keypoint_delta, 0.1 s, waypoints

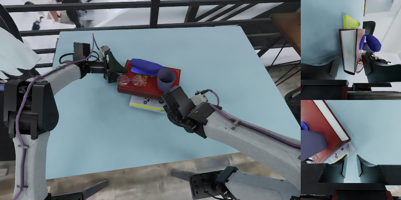R 123 559 219, 10 82 57, 57 42 -71, 32. L -98 563 401, 93 30 23, 32 -94 -6, 77. Camera 616, 6 90 43, 100 -6 0

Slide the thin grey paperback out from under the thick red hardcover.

R497503508493500499488499507 L508504496497511512495501508
